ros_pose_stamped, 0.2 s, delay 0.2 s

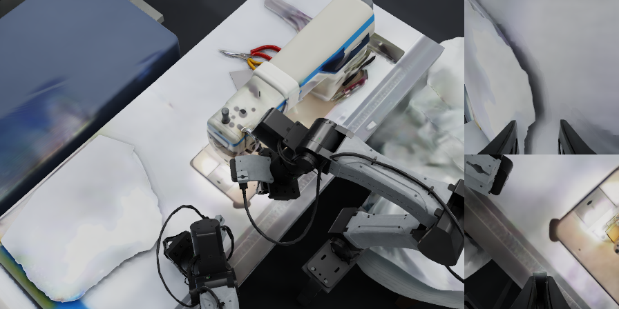R 198 -101 162, 24 30 -92, 79 -61 1, 9. L 268 103 46, 73 8 -68, -68 -6 -73, 32. Camera -27 206 1128, 31 -30 -90, -70 -72 0
right_pose: {position: {x: 0.1977, y: -0.1005, z: 0.1622}, orientation: {x: -0.879, y: -0.435, z: -0.178, w: 0.084}}
right_gripper: {position: 0.0090}
left_pose: {position: {x: 0.2680, y: 0.1031, z: 0.0464}, orientation: {x: -0.678, y: 0.617, z: -0.266, w: 0.298}}
left_gripper: {position: 0.0319}

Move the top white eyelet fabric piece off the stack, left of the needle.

right_pose: {position: {x: 0.1974, y: -0.1005, z: 0.1617}, orientation: {x: -0.879, y: -0.435, z: -0.176, w: 0.085}}
right_gripper: {position: 0.0046}
left_pose: {position: {x: 0.2731, y: 0.1007, z: 0.0524}, orientation: {x: -0.673, y: 0.612, z: -0.277, w: 0.309}}
left_gripper: {position: 0.0317}
